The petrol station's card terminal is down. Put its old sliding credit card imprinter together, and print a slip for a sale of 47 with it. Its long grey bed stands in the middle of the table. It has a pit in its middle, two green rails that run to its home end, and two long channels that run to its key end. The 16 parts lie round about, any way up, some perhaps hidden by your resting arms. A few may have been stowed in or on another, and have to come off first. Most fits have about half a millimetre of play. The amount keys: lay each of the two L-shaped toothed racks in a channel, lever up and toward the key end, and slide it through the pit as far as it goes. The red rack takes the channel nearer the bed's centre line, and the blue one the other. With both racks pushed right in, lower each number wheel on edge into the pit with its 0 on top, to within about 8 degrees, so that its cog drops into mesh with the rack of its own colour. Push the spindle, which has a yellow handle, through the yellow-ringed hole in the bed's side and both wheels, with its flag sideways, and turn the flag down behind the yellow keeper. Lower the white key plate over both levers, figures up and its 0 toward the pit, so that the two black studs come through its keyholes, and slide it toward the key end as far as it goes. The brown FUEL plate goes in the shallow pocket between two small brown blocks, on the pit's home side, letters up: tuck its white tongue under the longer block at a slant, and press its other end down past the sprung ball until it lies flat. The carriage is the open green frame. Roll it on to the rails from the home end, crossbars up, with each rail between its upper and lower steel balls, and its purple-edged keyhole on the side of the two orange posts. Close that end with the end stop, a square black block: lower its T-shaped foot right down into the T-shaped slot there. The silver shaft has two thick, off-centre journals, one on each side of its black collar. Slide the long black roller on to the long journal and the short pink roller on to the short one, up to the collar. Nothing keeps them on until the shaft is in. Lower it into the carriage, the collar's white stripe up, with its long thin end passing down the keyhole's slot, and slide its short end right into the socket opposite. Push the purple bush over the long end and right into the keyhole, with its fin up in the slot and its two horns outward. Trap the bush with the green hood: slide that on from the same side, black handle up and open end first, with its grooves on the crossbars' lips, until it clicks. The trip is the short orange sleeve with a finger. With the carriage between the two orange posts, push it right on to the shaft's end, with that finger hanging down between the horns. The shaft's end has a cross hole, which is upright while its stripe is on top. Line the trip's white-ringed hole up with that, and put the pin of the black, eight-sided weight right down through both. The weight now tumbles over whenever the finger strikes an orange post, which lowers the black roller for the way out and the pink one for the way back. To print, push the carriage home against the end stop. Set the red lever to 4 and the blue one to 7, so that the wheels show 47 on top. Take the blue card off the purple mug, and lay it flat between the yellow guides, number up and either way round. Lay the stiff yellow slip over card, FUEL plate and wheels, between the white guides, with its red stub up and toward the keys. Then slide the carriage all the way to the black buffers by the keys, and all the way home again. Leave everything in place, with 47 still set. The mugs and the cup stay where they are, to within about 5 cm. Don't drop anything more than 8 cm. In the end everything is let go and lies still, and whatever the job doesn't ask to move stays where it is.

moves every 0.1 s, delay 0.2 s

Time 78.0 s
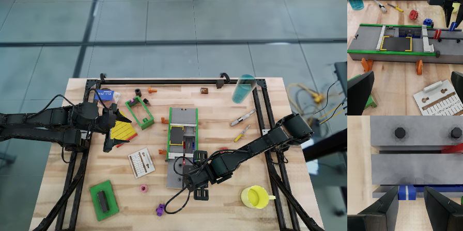C565 R519721280471596501505500600021 L454688318584554501502500400080

R501501509
R501501508
R500500508
R500501507
R501500506
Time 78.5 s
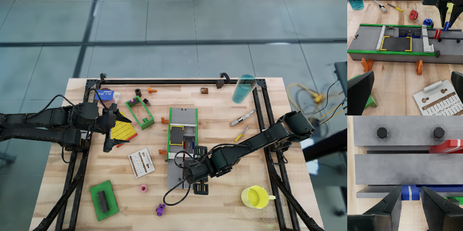C565 R519721284471596501505500600020 L454688318584554501502500400080

R501500506
R501501506
R500501505
R500501504
R500500504
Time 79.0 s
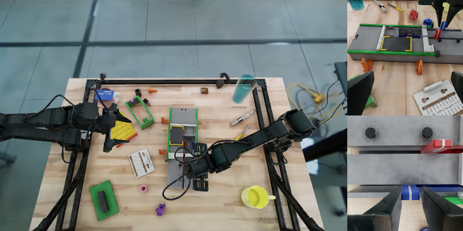C565 R519721287471596501505500600020 L454688318584554501502500400080

R501501505
R501501505
R501501505
R500500504
R501501504
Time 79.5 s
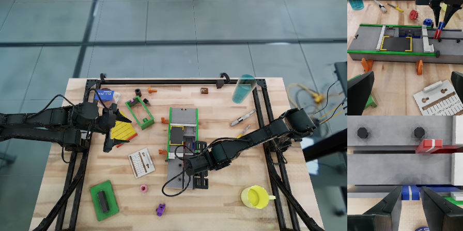C565 R519721289471596501505500600020 L454688318584554501502500400080

R500500504
R500501505
R500500503
hold
hold
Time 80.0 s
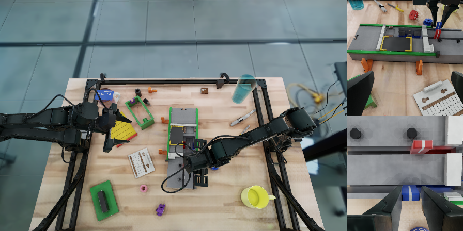C565 R519721291471596501505500600020 L454688318584554501502500400080

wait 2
R501501501
R501501502
R500500503
R500499503
R500500502
R500500502
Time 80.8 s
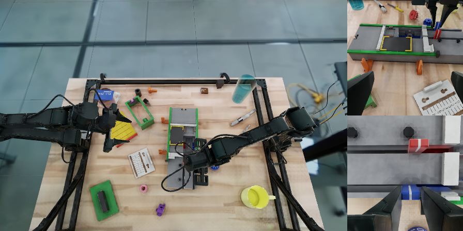C565 R519721291471596501505500600020 L454688318584554501502500400080

R500500502
R500500503
R500500502
R500500502
R500501503
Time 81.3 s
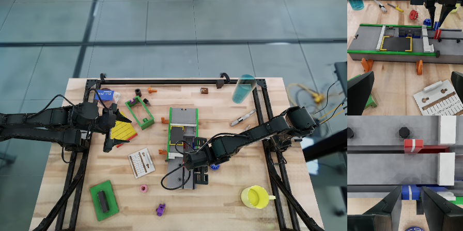C565 R520721293471596501505500600020 L454688318584554501502500400080

R500500503
R500500502
R500500503
R500500503
R500501502
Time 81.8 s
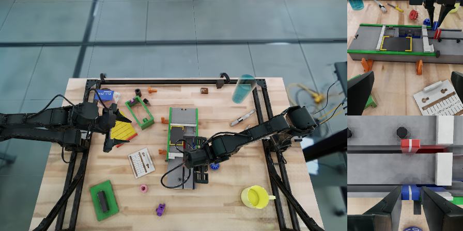C565 R520721293471596500504501600020 L454688318584554501502500400080

R500500500
hold
hold
hold
hold
R500500500500500500508
